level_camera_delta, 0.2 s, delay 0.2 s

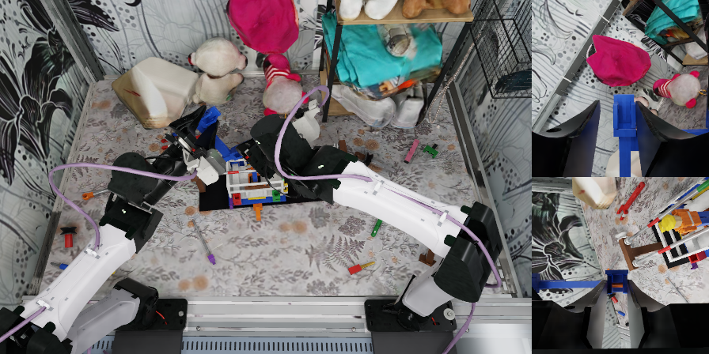R -67 695 455, -40 54 74, 54 79 -29, 20. L -133 608 474, 68 -18 71, 51 81 -28, 36. Camera 963, -3 87 49, 100 3 0

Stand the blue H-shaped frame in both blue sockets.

R501494499501500502480 L487497461500500500501
